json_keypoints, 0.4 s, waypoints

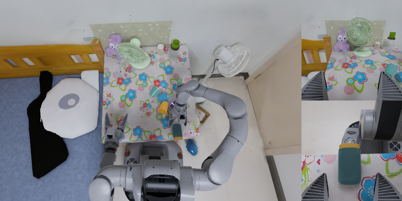R 325 -146 91, -37 -4 -93, -10 99 0, 104. L 339 262 243, 94 1 -35, 1 -100 0, 119. Camera 49 47 1363, 33 0 -94, 4 -100 1
{"right": {"points": [370.1, -141.4, 201.9, 331.7, -208.3, 90.9, 318.8, -84.5, 90.6]}, "left": {"points": [226.6, 260.8, 284.9, 339.5, 192.4, 242.6, 338.6, 331.2, 243.3]}}

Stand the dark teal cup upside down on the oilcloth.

{"right": {"points": [352.6, -147.5, 153.0, 315.4, -210.1, 41.3, 301.0, -94.7, 42.0]}}
